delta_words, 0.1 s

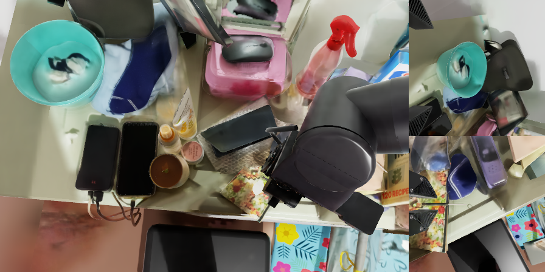R 145 673 69, 4 100 6, -52 7 -85, 17. L -408 504 127, 37 58 73, 89 0 -46, 103. Camera 731, 0 97 24, 100 0 0

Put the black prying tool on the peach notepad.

R down 3 tipaway 0 open 1
